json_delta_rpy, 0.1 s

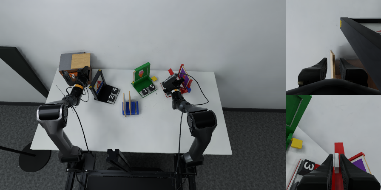R 486 -220 151, 96 9 -27, 26 -69 67, 13. L 497 308 191, 99 -11 -8, -8 1 -100, 24. Camera -98 -50 1001, 47 1 -88, 3 -100 1

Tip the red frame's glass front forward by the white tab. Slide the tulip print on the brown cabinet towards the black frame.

{"right": {"position": {"x": -8.3, "y": -1.2, "z": 1.5}, "rotation": {"roll": 0.1, "pitch": 0.4, "yaw": 0.0}, "grip": 0.28}}
